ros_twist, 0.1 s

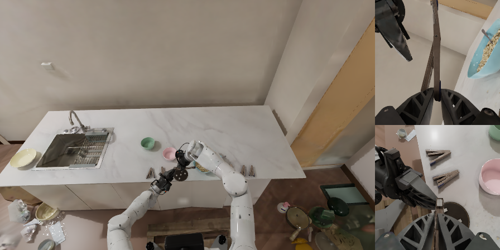R 584 22 189, 12 49 -86, 96 -27 -2, 3. L 593 52 126, 66 -72 23, -13 -41 -91, 8. Camera -65 -10 1250, 69 -4 -72, -8 -100 -2

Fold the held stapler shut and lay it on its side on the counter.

right_twist: {linear: {x: -0.042, y: -0.157, z: 0.119}, angular: {x: 0.00, y: 0.00, z: 0.00}}
right_gripper: {position: 0.000}
left_twist: {linear: {x: 0.000, y: 0.000, z: 0.000}, angular: {x: 0.00, y: 0.00, z: 0.00}}
left_gripper: {position: 0.000}
